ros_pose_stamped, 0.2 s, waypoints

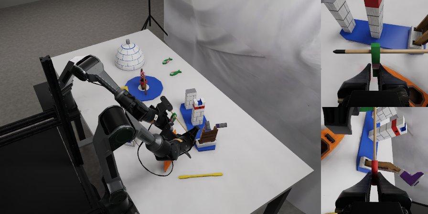R 356 -235 119, 76 37 -54, 60 -7 79, 11. L 347 -87 83, 69 5 -72, -1 -100 -8, 13. Camera -127 -825 1009, 36 63 -69, 86 -50 0
right_pose: {position: {x: 0.3559, y: -0.2346, z: 0.1192}, orientation: {x: 0.582, y: 0.656, z: 0.445, w: 0.181}}
right_gripper: {position: 0.0111}
left_pose: {position: {x: 0.3471, y: -0.0865, z: 0.0833}, orientation: {x: -0.928, y: 0.019, z: -0.371, w: 0.034}}
left_gripper: {position: 0.0130}

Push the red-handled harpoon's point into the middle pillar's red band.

right_pose: {position: {x: 0.3560, y: -0.2351, z: 0.1190}, orientation: {x: 0.585, y: 0.654, z: 0.441, w: 0.186}}
right_gripper: {position: 0.0000}
left_pose: {position: {x: 0.3466, y: -0.0875, z: 0.0844}, orientation: {x: -0.928, y: 0.022, z: -0.371, w: 0.033}}
left_gripper: {position: 0.0263}
